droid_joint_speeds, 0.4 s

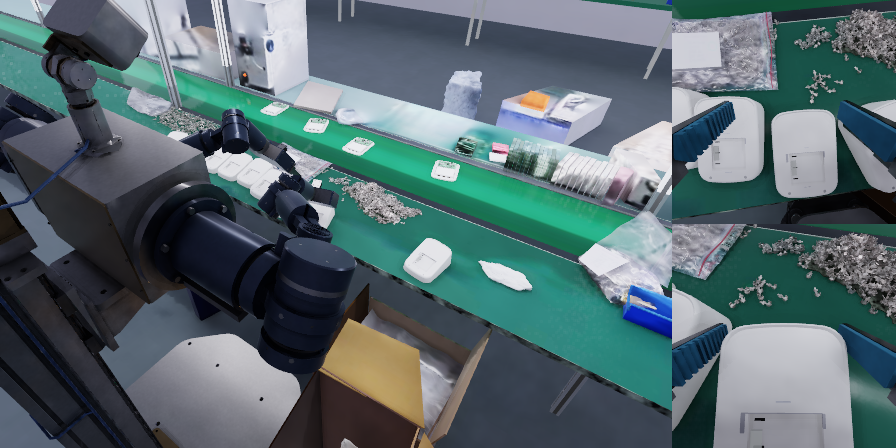R joints 151 -122 2 22 23 -46 -116, 602 34 43, 68 19 -71, 27 -96 0, 92. L joints -124 -103 136 -82 7 88 -40, 605 175 110, 57 -8 -82, -13 -99 0, 92. Camera -248 -624 856, 62 44 -65, 58 -82 0

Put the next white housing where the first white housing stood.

[0.08, 0.07, 0.06, 0.24, 0.01, -0.19, 0.01, 0.00, 0.00, 0.00, 0.00, 0.00, 0.00, 0.00, 0.00, 0.00]
